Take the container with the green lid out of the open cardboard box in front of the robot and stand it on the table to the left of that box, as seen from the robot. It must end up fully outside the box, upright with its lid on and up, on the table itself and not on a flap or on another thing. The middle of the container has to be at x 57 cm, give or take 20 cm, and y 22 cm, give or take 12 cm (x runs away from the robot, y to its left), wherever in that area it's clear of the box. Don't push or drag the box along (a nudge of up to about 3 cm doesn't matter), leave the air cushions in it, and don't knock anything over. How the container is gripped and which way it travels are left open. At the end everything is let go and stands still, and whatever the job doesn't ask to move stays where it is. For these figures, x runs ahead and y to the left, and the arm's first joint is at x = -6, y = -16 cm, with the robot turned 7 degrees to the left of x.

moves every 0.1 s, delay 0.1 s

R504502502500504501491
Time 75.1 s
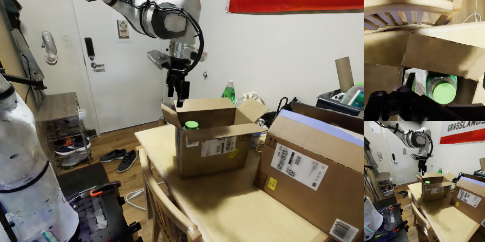C528 R491569414488599502460493591084e411470337

R509504503500509503491
R517508507500516506493
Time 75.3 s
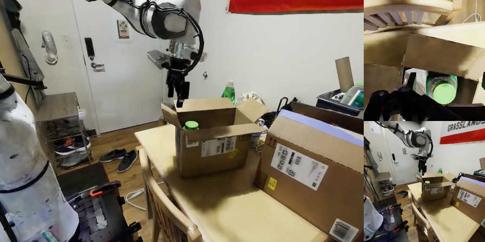C528 R491569414488599502461493592078e411470337

R524510510500522508500
R530511514500525510500
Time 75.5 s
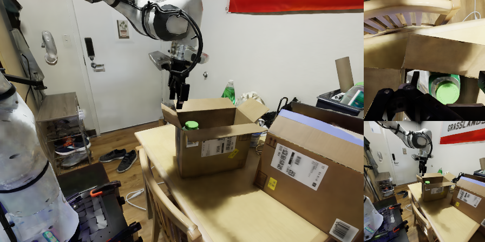C528 R493570414486599503468493594075e413470338

R531512515499527511500
R531512516499527511500
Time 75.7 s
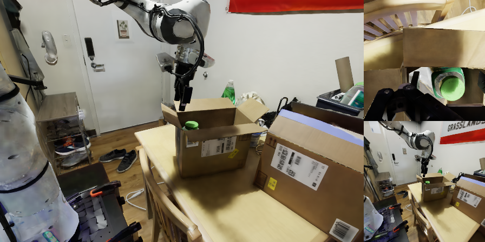C528 R497572415483598505480492598075e417471340

R530511516499528512500
R529511516499528512500
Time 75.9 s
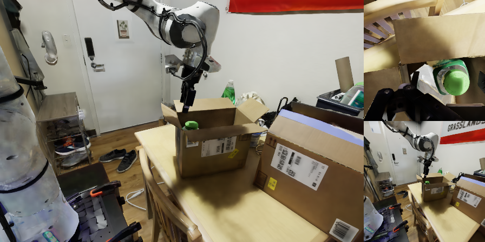C528 R501575416480598507494491599075e422472343

R529510516499528512500
R528511516499527512500
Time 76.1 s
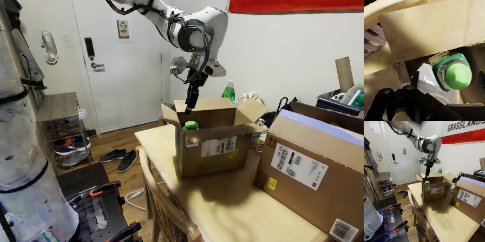C528 R505577418476597510508492599075e427474346

R527512517499527512500
R525515517499527512500
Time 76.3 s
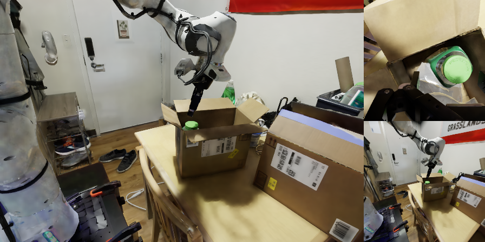C528 R508579420473595513521493597075e431476349

R523517517500528511500
R517518516500526511500
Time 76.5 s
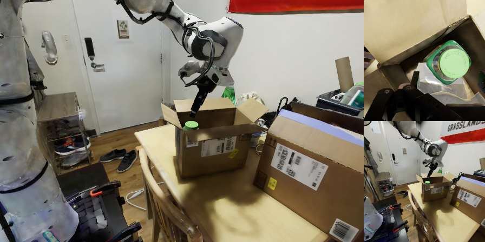C528 R512582422471594516534495594075e435478351

R513518515500524510500
R510513513500519507500
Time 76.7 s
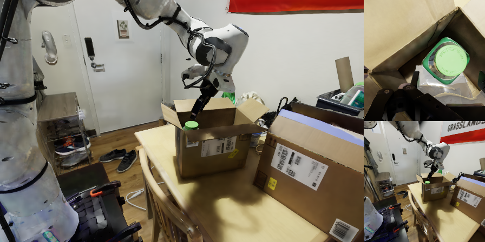C528 R513585423468593520546497589075e439480352

R507510511500515505500
R506504509500510503500
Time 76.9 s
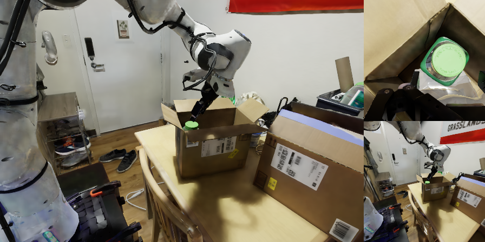C528 R514588424466591522554500584075e441481353

R505499507501507502500
R505497506501504501500
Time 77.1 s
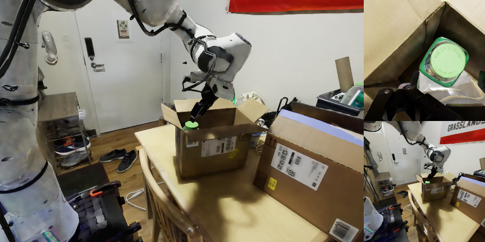C528 R514589425466591523557501582075e442481354

R506496505501503500500
R505497504501503500500
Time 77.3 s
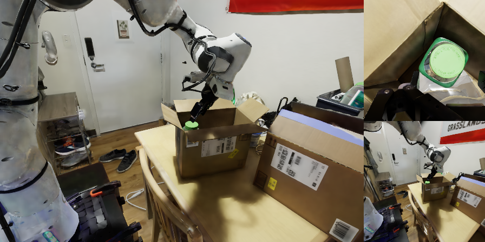C528 R514589425466591523557501582075e442481354

R505497504501503500500
R504498504
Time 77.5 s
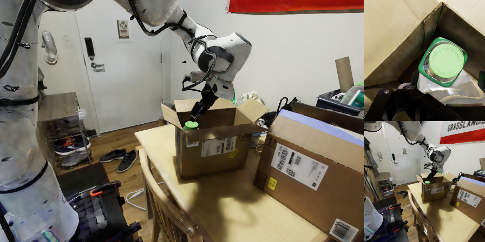C528 R514589426466591523558501581075e442481354

R503499502
R502500501
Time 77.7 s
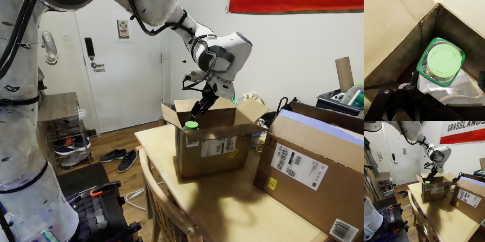C528 R515589426466591524559500581075e442481354

hold
hold
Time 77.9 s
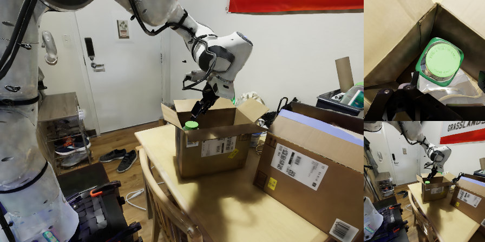C528 R515588426466591525560500580075e442482354

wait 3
R495512503
R491524505
R486534508
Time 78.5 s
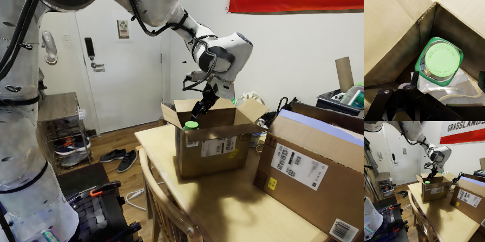C528 R516590427466591525560500580075e442482354

R482540509
R482535507
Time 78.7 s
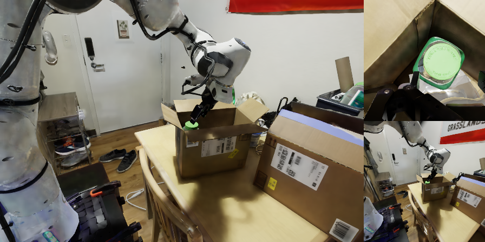C528 R515594428466591525561500580075e443483356

R483528506
R487518503
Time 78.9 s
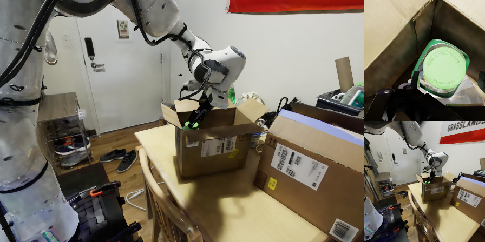C528 R513600430466591525561501579075e444484357

R489512501
R492506499
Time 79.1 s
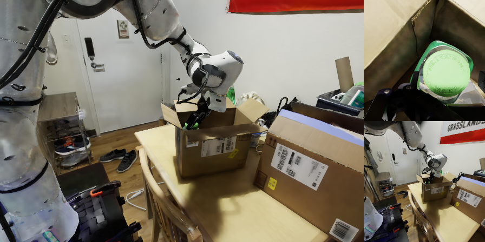C528 R511603430466591524561501579075e445485358

R493503499
R493501499501498500460
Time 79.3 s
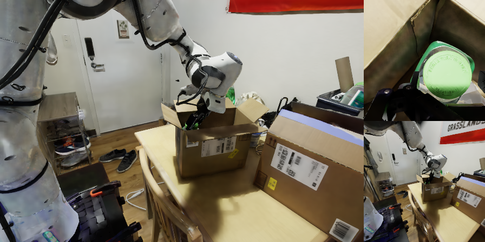C528 R511604430466591525561501579075e445485358

R493501499501498500460
R493501499501498500460
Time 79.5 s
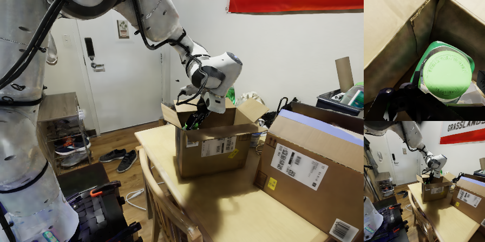C528 R511604430466591525561501579067e445485358

R493501498501498500460
R491500498501497500460
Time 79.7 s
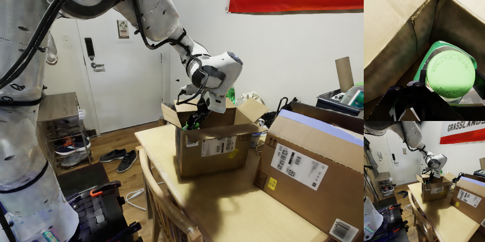C528 R512603430466591525561501579058e445485358

R491500498501497500460
R491500498501497500460
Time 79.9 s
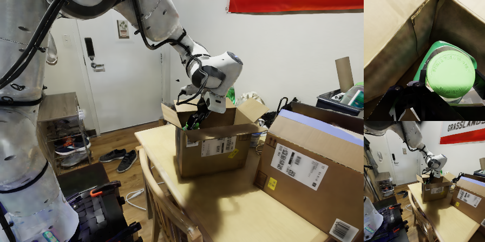C528 R512604430466591525562501579058e445485358

R491500498501497500490
R491500498501497500490
R491500498501497500490
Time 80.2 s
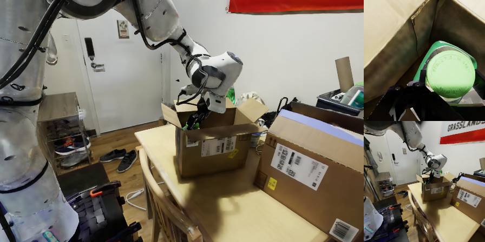C528 R512604430466591525561501579058e445485358

R491500498
R492490496
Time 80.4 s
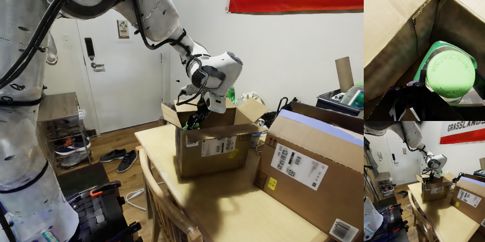C528 R512604430466591525561501580058e445485358

R494480494
R495468493
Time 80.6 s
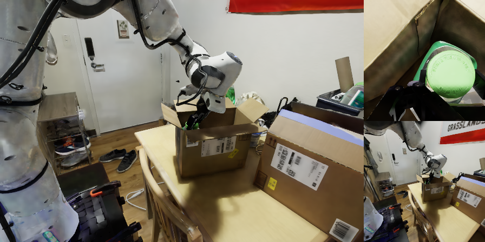C528 R511603430466591525560500580058e445484358

R498457494
R500460494
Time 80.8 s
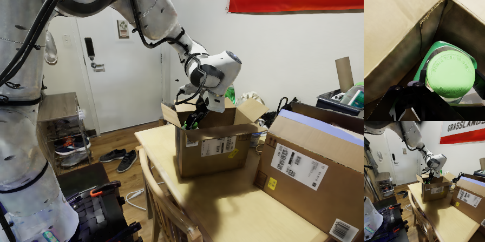C528 R510602430466591525559500581058e443483357

R501469494
R502479493
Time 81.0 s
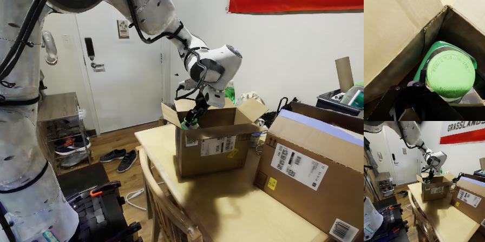C528 R509597430466590526559499581058e442482356

R503487493
R503490493
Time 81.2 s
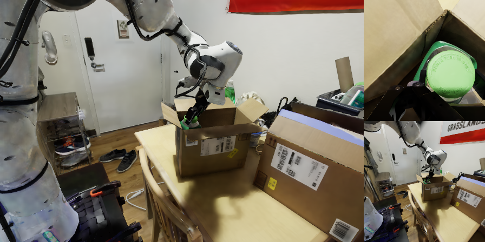C528 R509595430466590526558499581058e441481355

R503490493
R503490494
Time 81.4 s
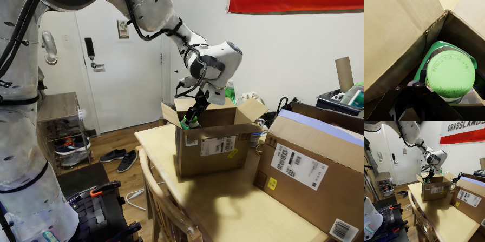C528 R509595430466590526559499581058e441481355

R504491496
R503494497
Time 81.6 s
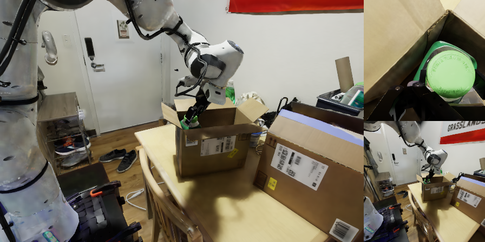C528 R509594429465590526559500581058e441481355

R503497499
R502500501
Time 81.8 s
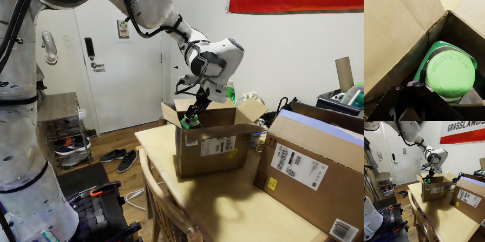C528 R509592428466590525560500580058e440481354

R502502501
R501502502
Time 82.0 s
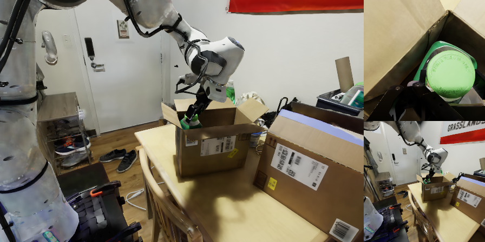C528 R510592428466591525560500580058e440480354

R501502502
R501502502
R501491502
R501479502
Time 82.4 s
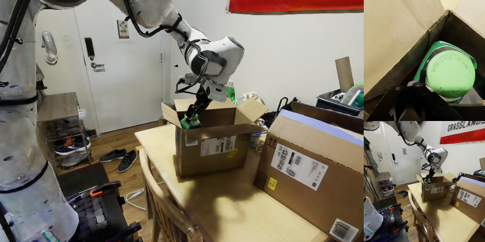C528 R510592428466591525560500580058e440480354

R501459501
R501442500
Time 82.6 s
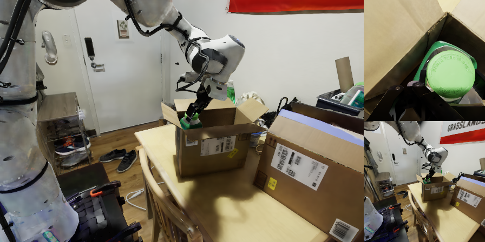C528 R510589428465591524559501581058e440480354

R500427499
R499420498
